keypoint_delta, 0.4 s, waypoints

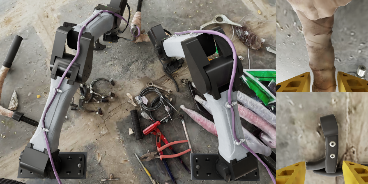R 147 865 358, 28 94 20, 51 3 -86, 42. L -112 867 494, -11 95 28, -11 27 -96, 29. Camera 921, 0 97 25, 100 0 0

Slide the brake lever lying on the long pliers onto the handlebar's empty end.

R503499497506502498505500487 L500500501503492526497508470
